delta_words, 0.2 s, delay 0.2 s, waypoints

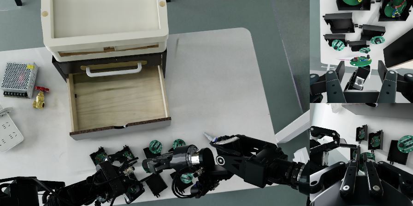R -20 920 121, -76 65 1, 58 69 43, 11. L -42 920 105, 63 68 37, -51 0 86, 62. Camera 1048, 0 95 32, 100 0 0

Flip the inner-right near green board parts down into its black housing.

R near 1 tipaway 0 close 11 L right 16 down 21 away 8 tipaway 0 open 1
